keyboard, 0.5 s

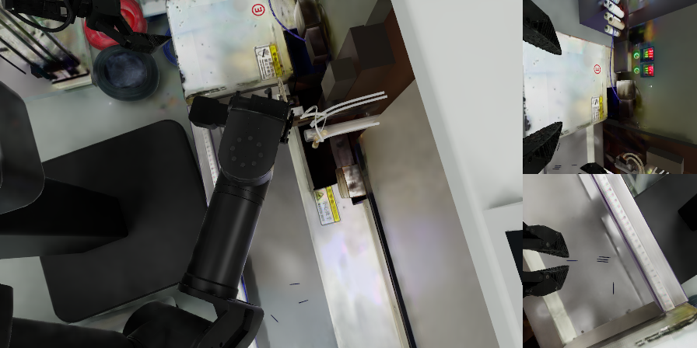R 5 832 192, 1 100 0, 24 -1 97, 14. L -169 708 430, 81 57 14, 18 -1 -98, 95. Camera 887, 0 99 16, 100 0 0

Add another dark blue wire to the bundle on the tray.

R> f1
